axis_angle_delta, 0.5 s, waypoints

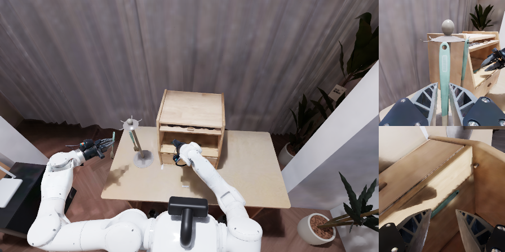R 525 78 222, 61 29 -74, 37 72 58, 37. L 448 449 337, 73 -65 -21, -67 -75 0, 12. Camera -120 -8 1198, 64 3 -77, 6 -100 2

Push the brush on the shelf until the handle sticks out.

right position: 1.2 0.8 0.4; rotation: -0.94 0.34 -0.04 4.5; gripper: 3.8
left position: 0.0 0.0 0.0; gripper: 0.0
